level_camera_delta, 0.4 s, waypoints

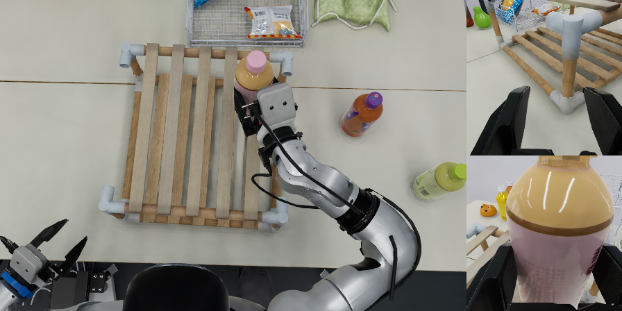R 33 668 304, -34 20 92, 94 2 35, 53. L -295 821 78, 61 22 76, 77 8 -63, 46. Camera 947, 0 96 26, 100 0 0

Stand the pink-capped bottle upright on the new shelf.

R376491542502455500489 L500500500500500500500
